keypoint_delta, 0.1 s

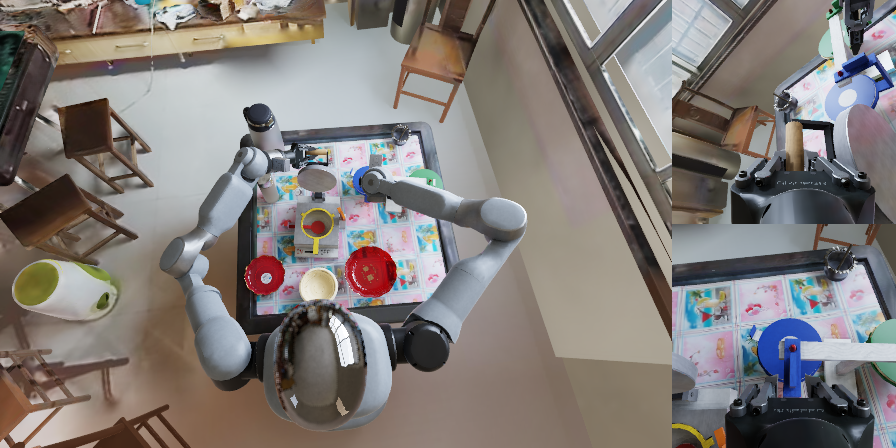R 126 1130 582, 4 89 46, 100 0 -7, 32. L -77 1058 672, 66 55 51, -3 69 -72, 22. Camera 1361, 0 94 34, 100 0 0

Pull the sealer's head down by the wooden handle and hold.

R479512457476494500485495516 L500483462500493502499526473
